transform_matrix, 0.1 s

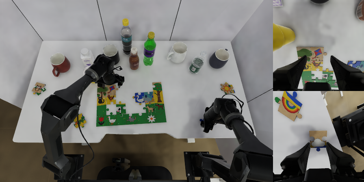R 183 -352 39, -3 -5 -100, -89 45 0, 49. L 379 116 43, 0 1 -100, 6 -100 -1, 73. Camera 0 -8 850, 39 -1 -92, -1 -100 0
right matrix: -0.452 -0.891 -0.031 0.183 -0.890 0.453 -0.052 -0.352 0.060 0.005 -0.998 0.039; gripper: 0.049
left matrix: 0.998 0.058 0.002 0.379 0.058 -0.998 0.005 0.116 0.002 -0.005 -1.000 0.043; gripper: 0.073

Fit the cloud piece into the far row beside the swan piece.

right matrix: -0.270 -0.963 -0.020 0.201 -0.961 0.271 -0.059 -0.321 0.062 0.003 -0.998 0.044; gripper: 0.043
left matrix: 0.995 0.098 0.002 0.362 0.098 -0.995 0.006 0.132 0.002 -0.006 -1.000 0.041
